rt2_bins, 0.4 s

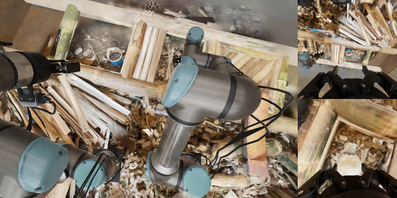R 628 -208 115, 0 0 -100, -14 99 0, 83. L 372 261 607, 50 -3 -87, 3 100 -2, 87. Camera 162 -29 1068, 23 3 -97, 5 -100 -2

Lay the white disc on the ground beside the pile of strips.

0 58 171 146 128 128 128 129 128 128 128 128 128 128 1
